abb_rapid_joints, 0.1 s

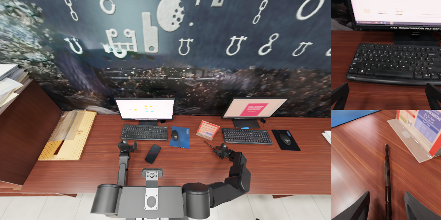R joints -26 55 19 -36 -3 69 -29, 413 -519 23, 61 59 -53, 69 -72 0, 45. L joints -3 -4 2 113 5 1 -41, 441 231 128, 94 1 -35, 2 -100 1, 99. Camera -57 -45 1173, 62 -2 -78, -1 -100 2
T_ROB_R: MoveAbsJ [-25.7,54.6,19.2,-36.2,-2.9,68.6,-29.0], vmax, fine, tool0;
T_ROB_R: g_MoveTo 44.5;
T_ROB_L: MoveAbsJ [-2.5,-4.5,2.1,113.1,5.0,1.3,-41.5], vmax, fine, tool0;
T_ROB_L: g_MoveTo 98.9;

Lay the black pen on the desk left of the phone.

T_ROB_R: MoveAbsJ [-26.8,54.0,20.5,-34.6,-1.0,68.1,-31.2], vmax, fine, tool0;
T_ROB_R: g_MoveTo 45.1;
T_ROB_L: g_MoveTo 99.5;
